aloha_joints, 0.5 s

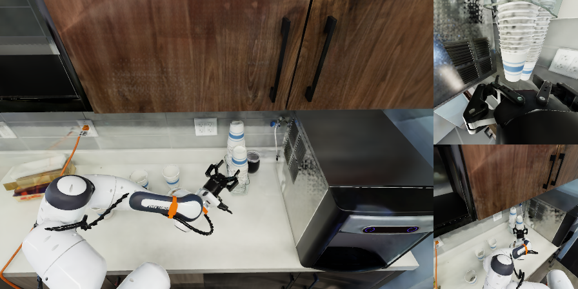R joints 55 68 -64 -134 -126 121 -148, 579 -295 243, 73 -63 26, 65 76 0, 89. Camera -125 -215 1043, 72 -2 -69, -3 -100 -1
[0.958, 1.195, -1.110, -2.342, -2.201, 2.106, -2.590, 1.00]

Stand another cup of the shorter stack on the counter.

[0.789, 1.264, -1.105, -2.143, -2.252, 2.149, -2.584, 1.00]
